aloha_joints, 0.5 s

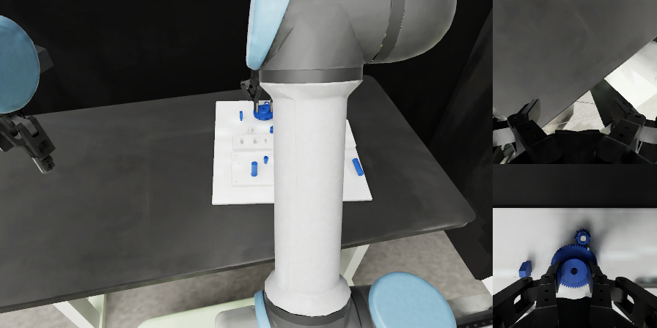R joints -189 -58 93 -125 -90 2, 660 -221 48, 0 0 -100, -19 -98 0, 31. L joints -204 -117 116 -88 -90 18, 324 251 303, 0 1 -100, -67 -74 -1, 85. Camera -111 2 703, 65 -14 -75, -22 -98 0
[-3.565, -2.050, 2.029, -1.543, -1.565, 0.306, 1.00, -3.301, -1.006, 1.623, -2.187, -1.573, 0.028, 0.37]

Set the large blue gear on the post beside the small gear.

[-3.565, -2.050, 2.029, -1.543, -1.565, 0.306, 1.00, -3.301, -0.999, 1.627, -2.198, -1.572, 0.028, 0.00]
